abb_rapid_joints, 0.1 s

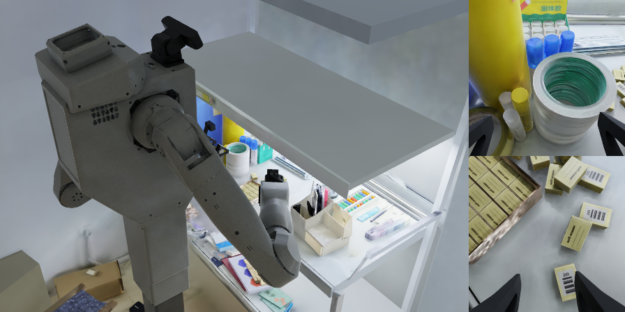R joints -16 -50 53 113 -42 -47 1, 449 -83 48, 34 46 -82, 79 -61 -1, 46. L joints -32 3 2 -126 4 27 1, 435 243 128, 92 -1 -39, 0 -100 1, 89. Camera -546 -1255 1308, 47 68 -56, 82 -58 0
T_ROB_R: MoveAbsJ [-15.9,-49.8,52.6,113.0,-42.0,-47.5,0.6], vmax, fine, tool0;
T_ROB_R: g_MoveTo 45.8;
T_ROB_L: MoveAbsJ [-31.9,3.3,2.1,-125.8,4.3,27.1,0.8], vmax, fine, tool0;
T_ROB_L: g_MoveTo 89.5;

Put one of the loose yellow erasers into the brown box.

T_ROB_R: MoveAbsJ [-23.4,-51.1,58.7,110.3,-40.1,-48.6,6.8], vmax, fine, tool0;
T_ROB_R: g_MoveTo 45.6;
T_ROB_L: g_MoveTo 89.1;
